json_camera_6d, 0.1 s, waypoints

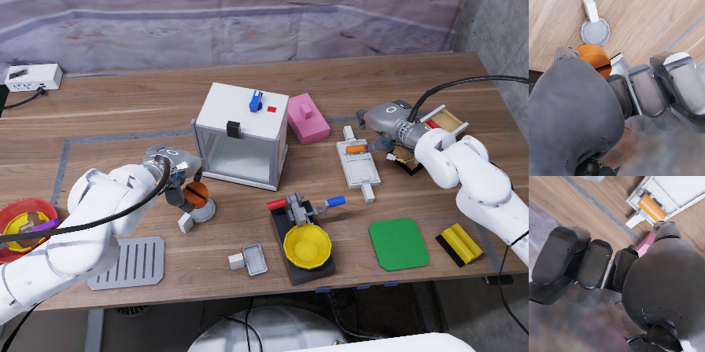R 246 -95 974, -4 25 97, 14 96 -24, 37, tips -34 -134 249, -32 -181 250, -8 -135 152, 11 -139 143, 32 -146 135. L -148 35 820, 0 53 85, 5 -85 53, 50, tips -25 137 243, -24 197 242, 0 141 147, 18 145 139, 35 150 128. Camera 885, 0 -54 -84
{"right": {"position": [0.246, -0.095, 0.974], "rotation": [0.989, -0.125, 0.075, 0.140, 0.960, -0.241], "gripper": 0.037, "thumb": [-0.034, -0.134, 0.249], "index": [-0.032, -0.181, 0.250], "middle": [-0.008, -0.135, 0.152], "ring": [0.011, -0.139, 0.143], "little": [0.032, -0.146, 0.135]}, "left": {"position": [-0.148, 0.035, 0.820], "rotation": [-0.999, -0.039, 0.027, 0.047, -0.848, 0.527], "gripper": 0.050, "thumb": [-0.025, 0.137, 0.243], "index": [-0.024, 0.197, 0.242], "middle": [0.000, 0.141, 0.147], "ring": [0.018, 0.145, 0.139], "little": [0.035, 0.150, 0.128]}}

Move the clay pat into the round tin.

{"right": {"position": [0.247, -0.095, 0.973], "rotation": [0.989, -0.126, 0.082, 0.143, 0.958, -0.250], "gripper": 0.040, "thumb": [-0.033, -0.135, 0.249], "index": [-0.031, -0.181, 0.250], "middle": [-0.009, -0.135, 0.152], "ring": [0.011, -0.139, 0.143], "little": [0.032, -0.146, 0.135]}, "left": {"position": [-0.160, 0.051, 0.937], "rotation": [-0.993, 0.099, -0.065, -0.119, -0.843, 0.524], "gripper": 0.004, "thumb": [-0.025, 0.137, 0.243], "index": [-0.024, 0.197, 0.242], "middle": [0.000, 0.141, 0.147], "ring": [0.018, 0.145, 0.139], "little": [0.035, 0.150, 0.128]}}
